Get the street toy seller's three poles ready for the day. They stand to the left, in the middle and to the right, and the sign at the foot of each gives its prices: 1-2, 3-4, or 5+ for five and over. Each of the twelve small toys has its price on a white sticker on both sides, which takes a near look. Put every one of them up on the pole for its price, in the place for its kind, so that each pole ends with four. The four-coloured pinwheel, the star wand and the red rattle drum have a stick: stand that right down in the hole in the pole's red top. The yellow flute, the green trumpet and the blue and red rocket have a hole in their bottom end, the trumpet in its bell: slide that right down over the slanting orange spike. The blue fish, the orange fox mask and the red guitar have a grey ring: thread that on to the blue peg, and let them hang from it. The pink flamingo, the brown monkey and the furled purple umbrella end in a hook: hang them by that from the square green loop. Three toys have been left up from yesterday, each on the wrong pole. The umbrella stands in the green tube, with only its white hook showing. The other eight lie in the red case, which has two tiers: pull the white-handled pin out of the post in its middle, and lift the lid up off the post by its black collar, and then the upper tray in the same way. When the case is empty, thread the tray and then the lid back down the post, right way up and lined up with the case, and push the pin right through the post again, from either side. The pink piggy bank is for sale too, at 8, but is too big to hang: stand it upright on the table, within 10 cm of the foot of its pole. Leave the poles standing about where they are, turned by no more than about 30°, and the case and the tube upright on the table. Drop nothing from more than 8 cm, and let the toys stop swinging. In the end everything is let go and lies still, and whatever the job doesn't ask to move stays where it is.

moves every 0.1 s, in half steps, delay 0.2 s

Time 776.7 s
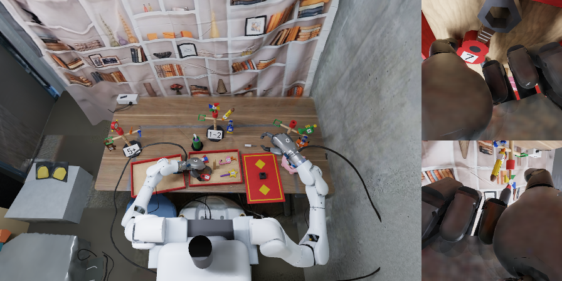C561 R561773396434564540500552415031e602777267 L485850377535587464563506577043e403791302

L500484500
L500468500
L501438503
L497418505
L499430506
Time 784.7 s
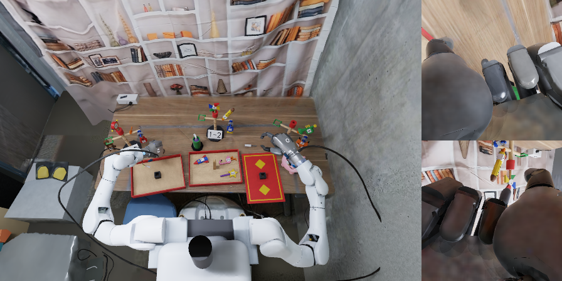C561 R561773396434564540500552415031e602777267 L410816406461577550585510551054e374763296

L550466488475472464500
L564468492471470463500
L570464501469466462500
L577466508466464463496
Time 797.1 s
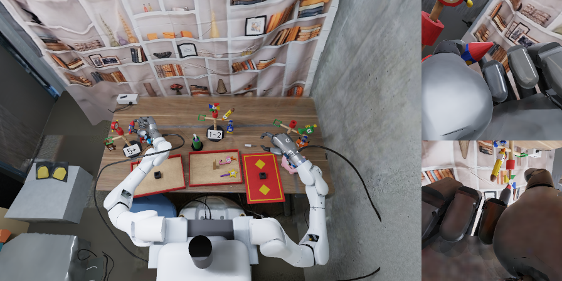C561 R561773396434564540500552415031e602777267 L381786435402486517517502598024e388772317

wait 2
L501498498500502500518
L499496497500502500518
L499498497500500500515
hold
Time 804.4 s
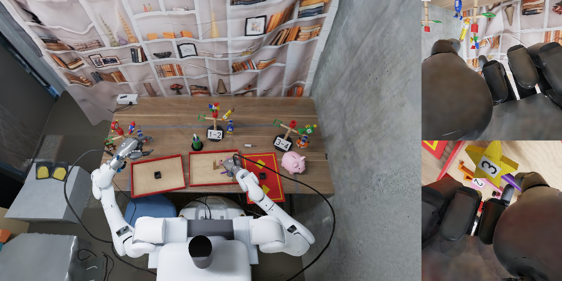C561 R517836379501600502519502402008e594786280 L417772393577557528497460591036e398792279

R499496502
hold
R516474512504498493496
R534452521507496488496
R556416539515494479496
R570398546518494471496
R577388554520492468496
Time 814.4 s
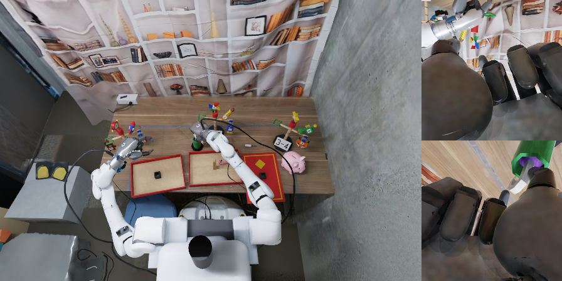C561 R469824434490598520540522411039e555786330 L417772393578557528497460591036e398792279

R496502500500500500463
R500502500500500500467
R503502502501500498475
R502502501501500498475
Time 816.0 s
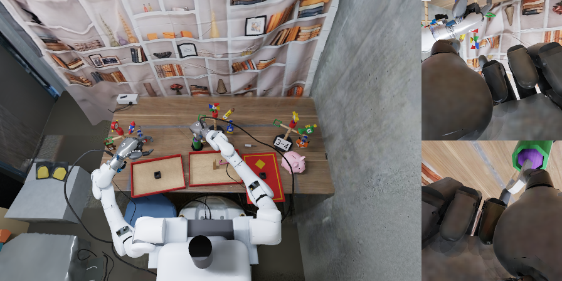C561 R468819434490598518541521411029e555785331 L417772393578557528497460591036e398792279

R498438503
R498436503
R496436502
R496442502
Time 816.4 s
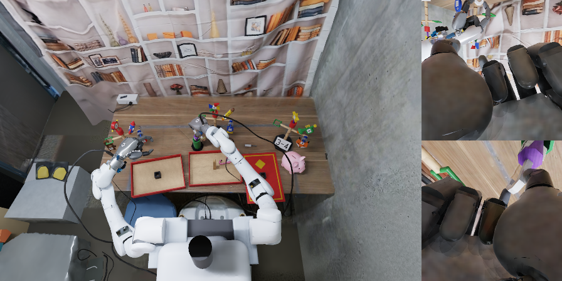C561 R469809434491598518541521411029e555783333 L417772393578557528497460591036e398792279

R496450502
R496462502
R496472502
R497484501
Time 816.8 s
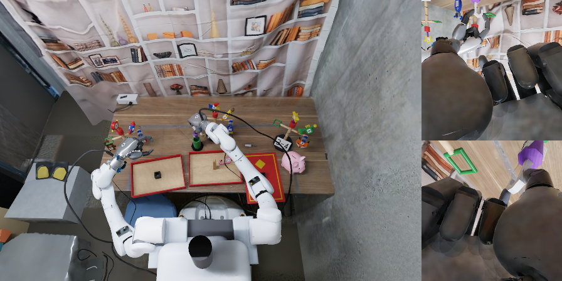C561 R469800434490598519541521411029e555781335 L417772393578557528497460591036e398792279

R497490501
R498492499
R498494499
R497494501
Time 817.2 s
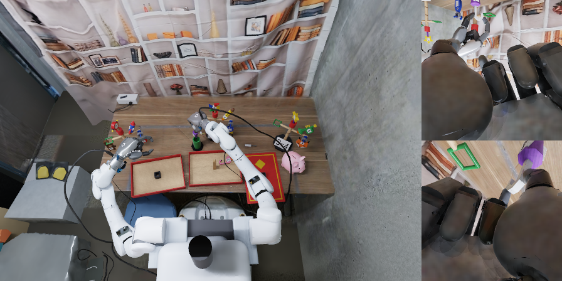C561 R469798434490598519541521411029e555780336 L417772393578557528497460591036e398792279

R497494501
R497496501
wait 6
R530486497500508500490
R559474496499516502490
R603466497500528504490
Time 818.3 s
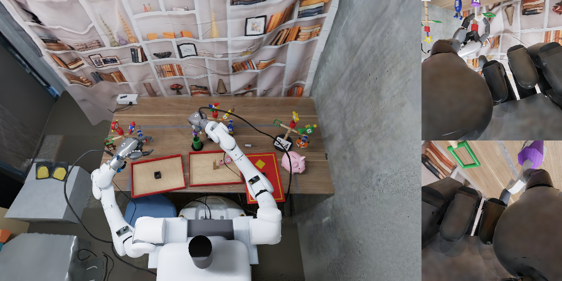C561 R469797434490598519540522411029e555781336 L417772393578557528497460591036e398792279

R630464495500536504490
R642468494500538504490
R640474494501536506490
R645486498502536504490e565508460
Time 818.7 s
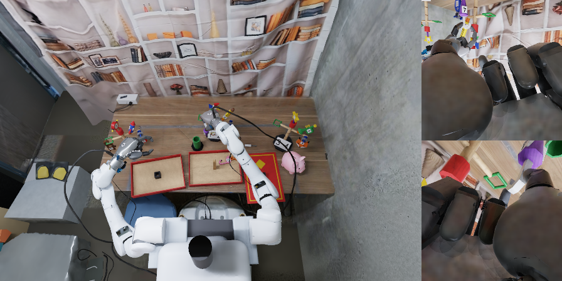C561 R489791434491598520521522405029e562784330 L417772393578557528497460591037e398792279

R648494497502538501490e568502462
R644502495501536498490
R640508494503534499490
R645518498504534498490
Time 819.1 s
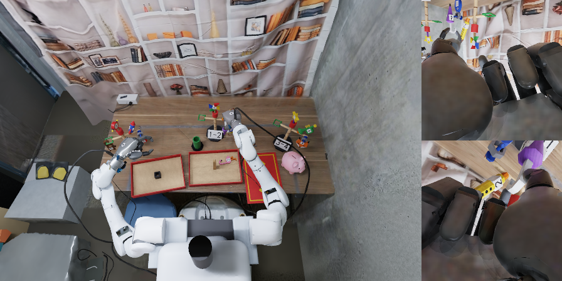C561 R518788434495597523496523403029e574786322 L417772393578557528497460591037e398792279

R646522499504534498490
R645528498505532496490e548496452
R646532499505532496490e547492454
R644538499504532493490
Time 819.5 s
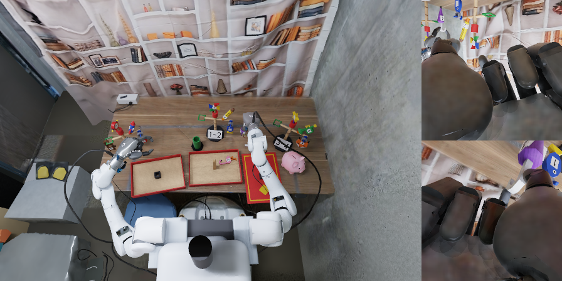C561 R546791434502596527474526407029e581787313 L417772393578557528497460591037e398792279

R640544502504532493490
R626544502504530493490
R609542502504526493490
R574532501503516495490
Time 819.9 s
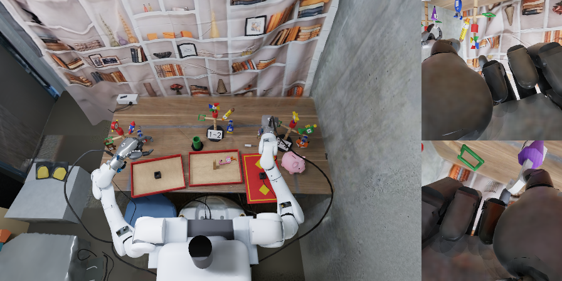C561 R573797435512595530456532416029e587787306 L417772393578557528497460591037e398792279

R549524500502510497490
R524514499
R511508497
R503504499
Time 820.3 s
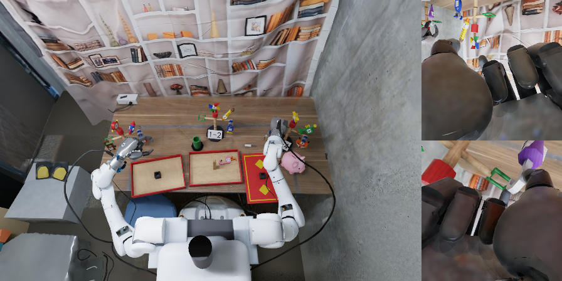C561 R586801435518593531448536422029e588787303 L417772393578557528497460591037e398792279

hold
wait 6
R505500508
R511498516
R514496523
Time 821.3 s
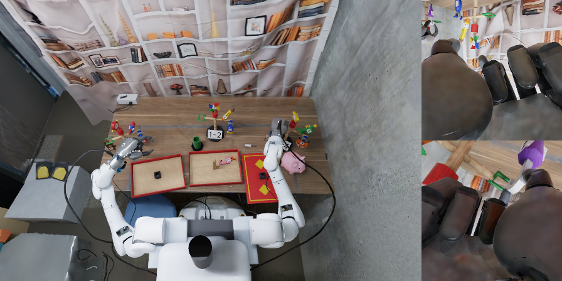C561 R587802435518593531448536423029e588787303 L417772393578557528497460591037e398792279

R516496524
R509496515
R509500512
R508504514
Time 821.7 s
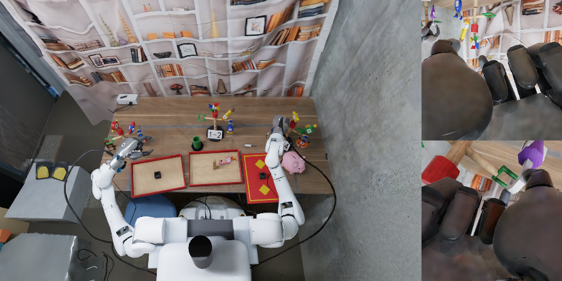C561 R589802439518593531448536423029e588787305 L417772393578557528497460591037e398792279

R507506511
R503510507
R500514504
R499518502
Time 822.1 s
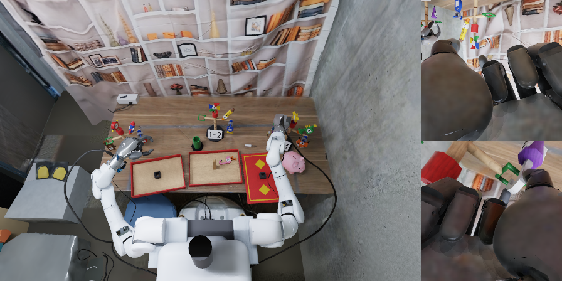C561 R591802441519593531448536423029e588786307 L417772393578557528497460591037e398792279

R497518501
R498512499
R498506499
hold
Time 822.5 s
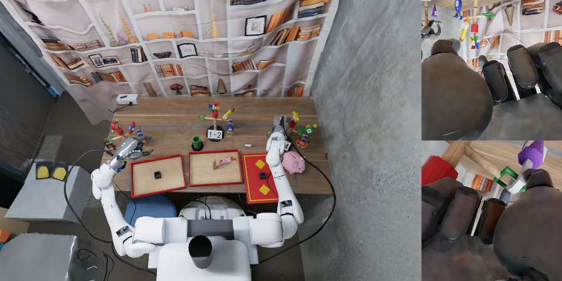C561 R592805442518593531448536423029e587787306 L417772393578557528497460591037e398792279

hold
R499502497500500500518
R500502496500500500518
R500502496500500500516
R501498498
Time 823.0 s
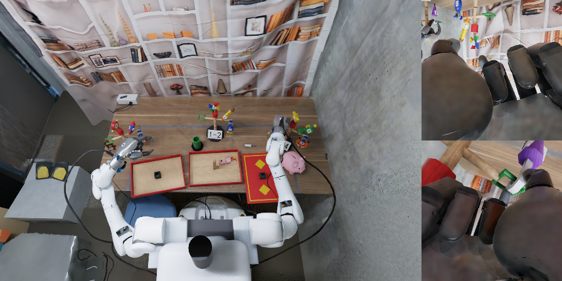C561 R591805442518593531448536423033e587787306 L417772393578557528497460591037e398792279

hold
R503496499
R503498499
R502498501
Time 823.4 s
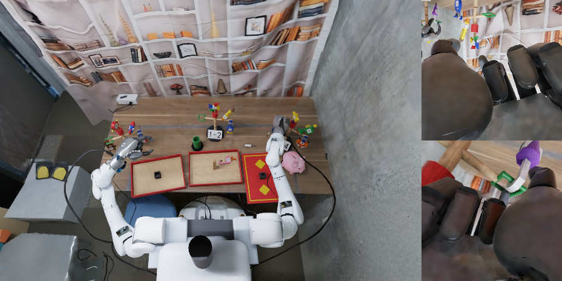C561 R591806441518593531448536422041e587787306 L417772393578557528497460591037e398792279

hold
hold
hold
hold
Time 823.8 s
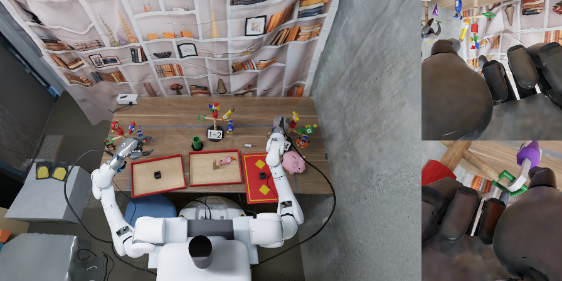C561 R591805441518593531448536423041e587787306 L417772393578557528497460591037e398792279

hold
hold
R499486494
R495470490
R479450480500496500500
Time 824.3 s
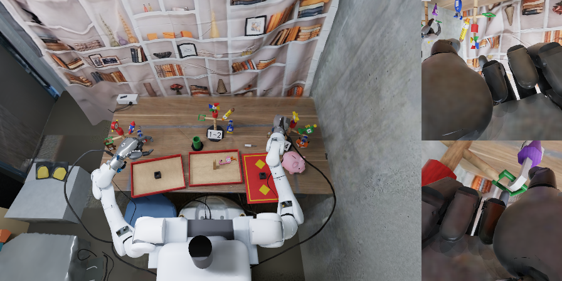C561 R591805441518593531448536423041e587787306 L417772393578557528497460591037e398792279

R467442473500494500500
R433484461494482501500
R402532454490470501500
R385564446486466501500
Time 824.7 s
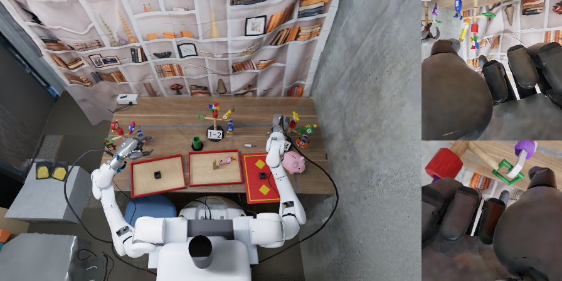C561 R586798437517594530450534420041e589786305 L417772393578557528497460591037e398792279

R384562445486466501500
R384560445486466501500
R385560446486466501500
R384560445486466501505
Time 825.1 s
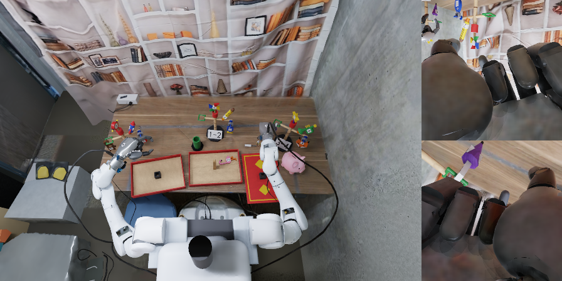C561 R565808427510597524469526408041e590787298 L417772393578557528497460591037e398792279

R384560445486466501505
R384562445486466501500
R384562445486466501500
R381562445486466503500e492504509
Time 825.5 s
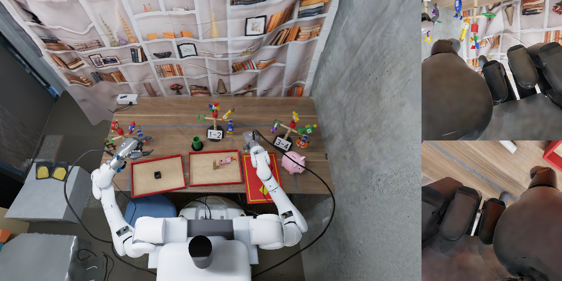C561 R543819416505599516491516402045e589788295 L417772393578557528497460591037e398792279

R381562445486466503500e489504514
R398554451488470500500
R409548458488472500500
R435532472493482500500
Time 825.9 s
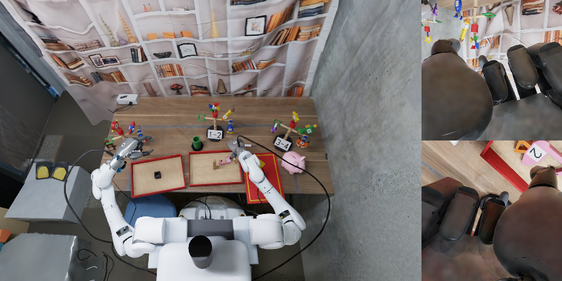C561 R521831405501600507513507401045e588789297 L417772393578557528497460591037e398792279

R458522481496488500500
R479510492497494501500
R492502498
hold
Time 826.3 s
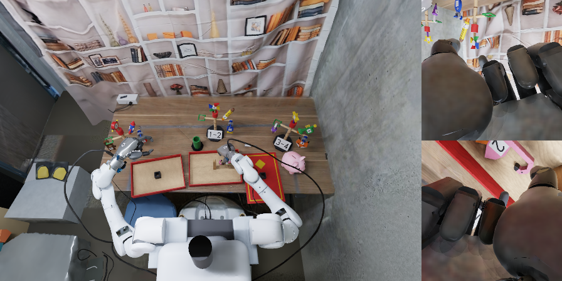C561 R510837400500600502524502403045e585791299 L417772393578557528497460591037e398792279

hold
hold
R498522499503498499500
R498540499
R500542493
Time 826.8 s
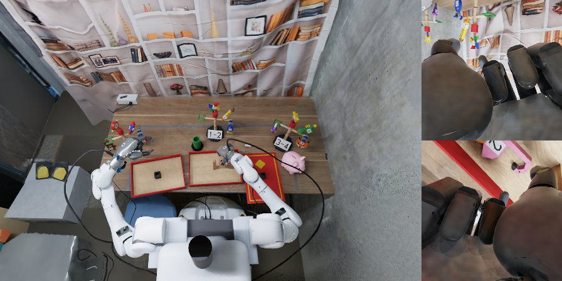C561 R509837400500600502525502403045e585791299 L417772393578557528497460591037e398792279

R500536493
R497530498
R498530496
R499524494
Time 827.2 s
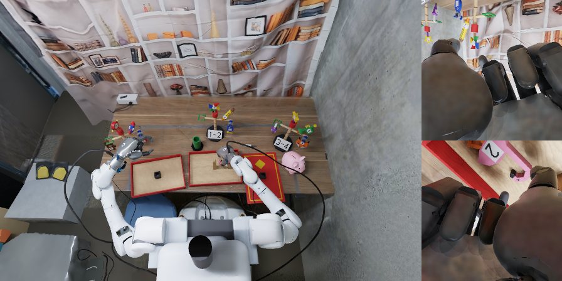C561 R509844400500600503526503403045e584791298 L417772393578557528497460591037e398792279

R498514496
R498514496
R497516498
R499518497
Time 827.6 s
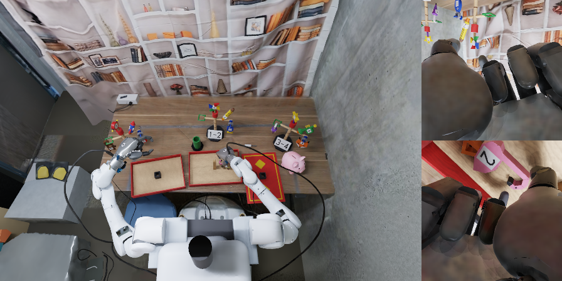C561 R509848400500600503526503403045e584792297 L417772393578557528497460591037e398792279

R498514496
R494508499500498500486
R491506499500498500486
R493504500500498500462
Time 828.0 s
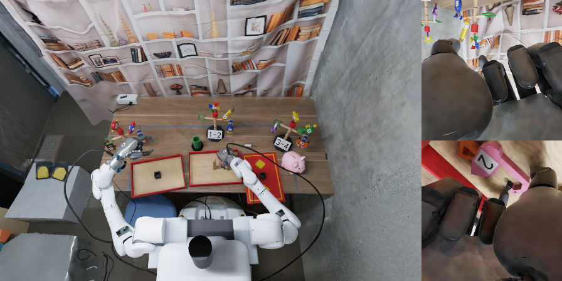C561 R509850400500600503526502403042e583792297 L417772393578557528497460591037e398792279

R496502500500500500469
R498502499500500500475
R498502499500500500475
R498502499500500500475
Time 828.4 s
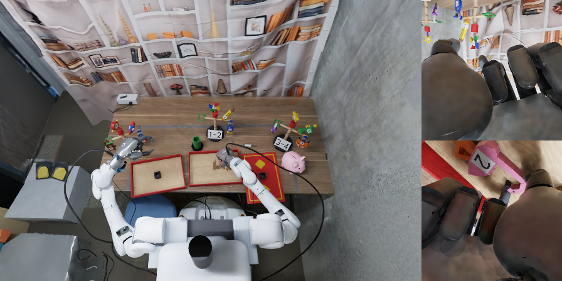C561 R509850400500600503526502404029e583792298 L417772393578557528497460591037e398792279

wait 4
R498484499
R501468498
R499438502
R503416507
R501424510
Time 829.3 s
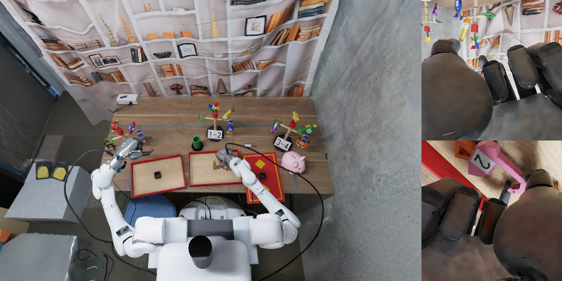C561 R508847399500600501526501404029e583792298 L417772393578557528497460591037e398792279

R502446508
R504476505
R502488504
R502494504
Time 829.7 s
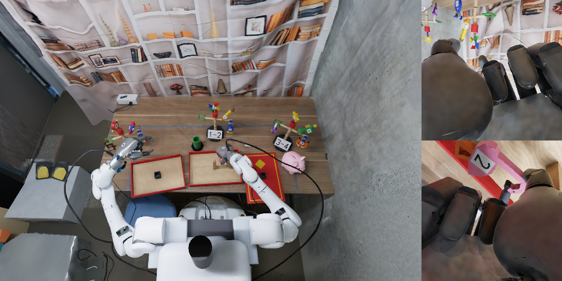C561 R508836400500600502526502404029e584791300 L417772393578557528497460591037e398792279

R503496502
R503496502
R502496504
R501496503
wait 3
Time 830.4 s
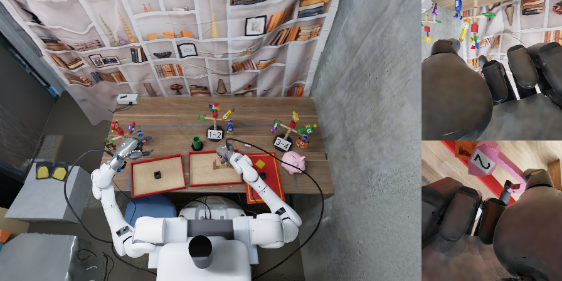C561 R508835400500600503526502404029e584790300 L417772393578557528497460591037e398792279

L532498501495502509500
L564496502490502520500
L610492500492502540500
L637490500495502553500
L637488495508500559500
L622494493516498562500
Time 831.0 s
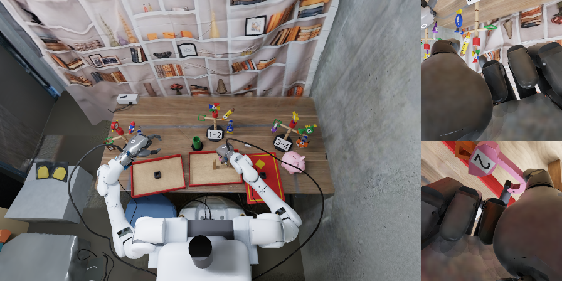C561 R508835400500600503526502404029e584790300 L430772394565572524502466594037e398792277

L601500489525498558500e491494495
L590502487535500554500e495496485
L578510484540502550496
L575514481541506544500
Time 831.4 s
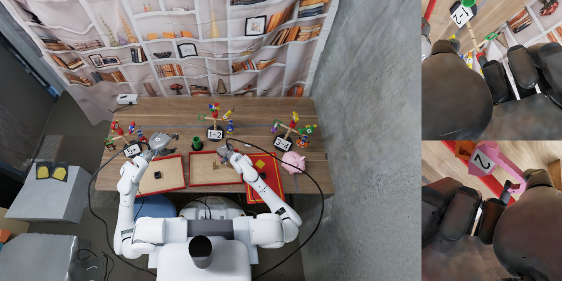C561 R508835400500600503526502404029e584790300 L450772395527588538514457589037e398791277

R493470500495504509490 L573520477544510539500
R485438502490508517490 L571522476545514537500
R475392510486514531490 L572526471546520533500
R467366512480516540490 L572524471548524529500
